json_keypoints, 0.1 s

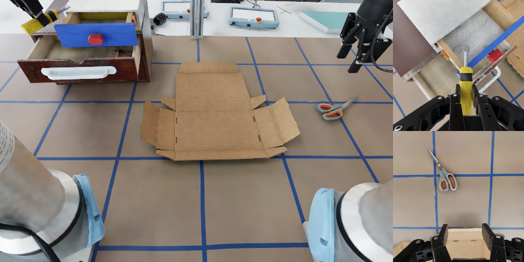R 437 -370 242, 0 0 -100, -100 -2 0, 60. L 530 404 300, 28 -22 -93, -61 -79 0, 22. Camera -78 32 577, 65 -3 -76, -2 -100 2
{"right": {"points": [437.2, -370.2, 362.2, 477.4, -369.0, 242.3, 397.3, -370.6, 242.2]}, "left": {"points": [496.6, 430.6, 412.0, 517.6, 387.7, 300.0, 543.1, 421.1, 299.8]}}

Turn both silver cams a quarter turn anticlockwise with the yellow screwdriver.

{"right": {"points": [437.2, -370.1, 362.4, 477.5, -369.0, 242.5, 397.2, -370.5, 242.4]}, "left": {"points": [542.2, 522.5, 397.9, 560.1, 485.7, 284.7, 578.2, 494.6, 286.4]}}
